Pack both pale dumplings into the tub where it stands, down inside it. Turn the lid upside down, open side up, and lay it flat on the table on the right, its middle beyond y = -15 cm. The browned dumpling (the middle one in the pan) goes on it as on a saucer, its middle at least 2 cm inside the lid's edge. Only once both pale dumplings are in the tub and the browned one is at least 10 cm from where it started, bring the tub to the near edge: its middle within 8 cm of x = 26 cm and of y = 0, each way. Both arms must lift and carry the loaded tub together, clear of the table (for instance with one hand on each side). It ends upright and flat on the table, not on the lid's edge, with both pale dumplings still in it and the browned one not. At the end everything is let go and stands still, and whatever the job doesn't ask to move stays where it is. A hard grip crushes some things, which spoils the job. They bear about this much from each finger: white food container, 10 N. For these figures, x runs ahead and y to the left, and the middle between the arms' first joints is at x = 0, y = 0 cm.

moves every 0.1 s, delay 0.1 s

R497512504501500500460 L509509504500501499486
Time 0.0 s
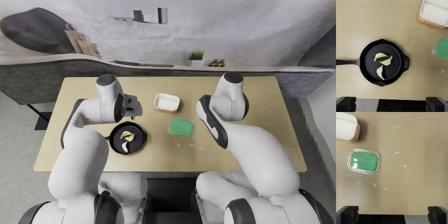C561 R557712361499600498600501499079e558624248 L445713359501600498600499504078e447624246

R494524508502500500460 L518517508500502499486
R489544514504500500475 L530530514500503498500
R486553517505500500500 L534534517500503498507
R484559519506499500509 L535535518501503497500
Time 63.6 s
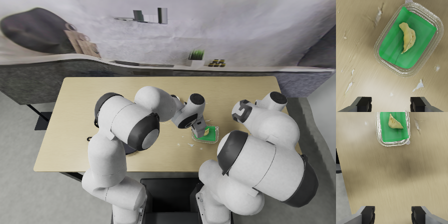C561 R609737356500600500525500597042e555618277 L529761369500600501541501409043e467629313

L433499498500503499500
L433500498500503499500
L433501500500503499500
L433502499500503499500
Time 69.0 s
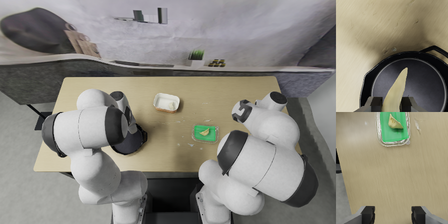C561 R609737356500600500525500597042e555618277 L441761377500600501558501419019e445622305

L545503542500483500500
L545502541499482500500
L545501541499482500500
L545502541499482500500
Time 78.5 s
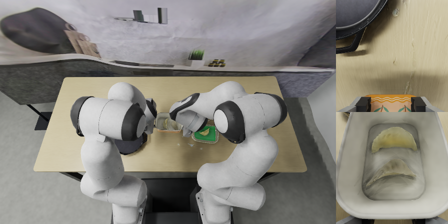C561 R521767372467594502507500600042e559626315 L479768376533594496507501600044e456626312

R503503461500495500500 L505503452501495500500
R503504462500496500500 L506504454500496500500
R502516472500497501500 L505516467500497500500
R502526481501498500500 L505525478501498500500
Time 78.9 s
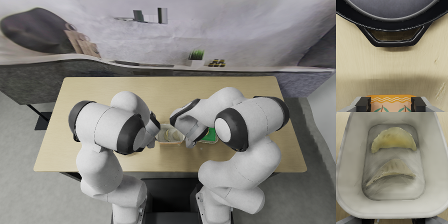C561 R523769358467594500501501600042e560626313 L480770359533594498501502600044e458624307

R500528493 L503527492
R500523499 L503522499
R499512503 L502512503
R498510499 L501510501
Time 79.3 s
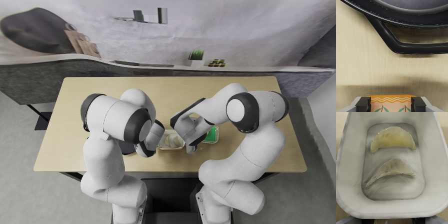C561 R523779356467594500500500600042e571635327 L481780356533594500499501600044e461629316

R499506498 L502506499
R499503500 L502502501
L502499500
hold
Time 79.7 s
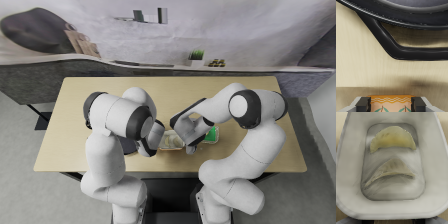C561 R523781355467594500500500600042e573638330 L481782356533594499499501600044e461630318

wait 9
R509497499 L492498499
R519495499 L482496499
R524483499500500498536 L477483500500500501534
R522474497500500496536 L478472501500500503534
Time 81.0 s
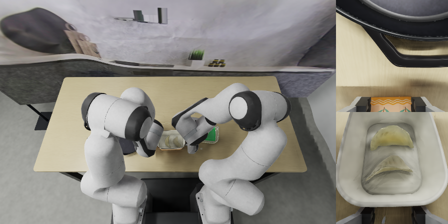C561 R528778356467594500500500600055e568632321 L476779356533595500500501600057e459627313

R514459497500499494522 L485458500500500506521
R511452496499500492500 L486453498499499508500
R512462496499500494500 L488462498499499506500
R510474497499500495500 L489473499499500504500
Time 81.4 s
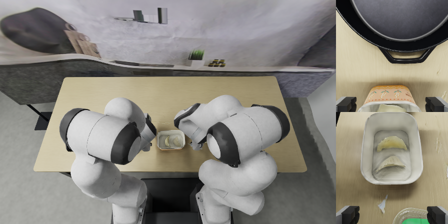C561 R532763356474597500499499600078e550621298 L473764356526597500500500600077e454620297

R507492497 L493490500
R506499499 L496498501
R504502499 L497502500
R504502499 L497501501
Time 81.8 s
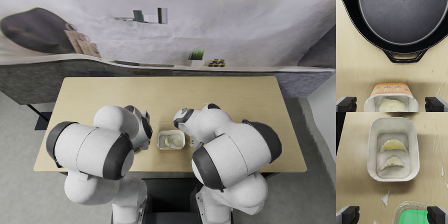C561 R533758355477597499499500600078e541620285 L471759355524597499500501600076e451618287

R504501499 L497500502
R504501499 L497500502
R503501499 L498501501
R502501500
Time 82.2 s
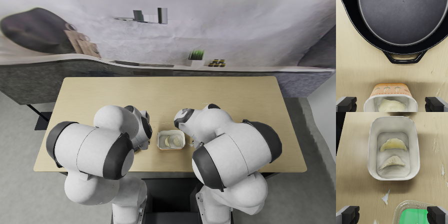C561 R533758355477597499499500600078e541620285 L471759355523597499500501600076e451618288

hold
hold
hold
hold
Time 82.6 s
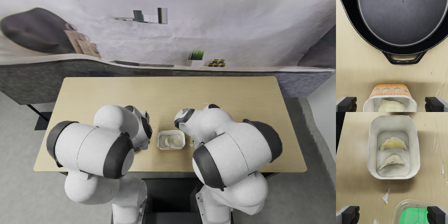C561 R534759355477597500499500600078e541620285 L471759356523597499500501600076e451618288

hold
hold
hold
hold
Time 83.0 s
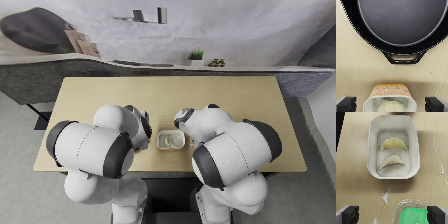C561 R534759355477597500499500600078e541620285 L471759356523597499500501600076e451618288

hold
hold
hold
hold
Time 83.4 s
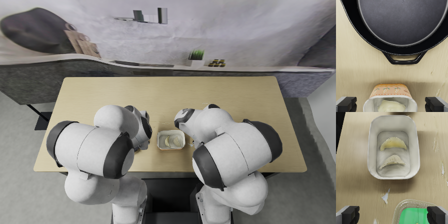C561 R534759355477597500499500600078e541620285 L471759356523597499500501600076e451618288

hold
hold
hold
hold
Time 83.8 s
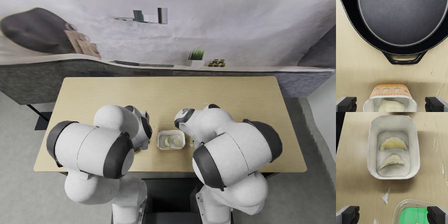C561 R534759355477597500499500600078e541620285 L471759356523597499500501600076e451618288

done
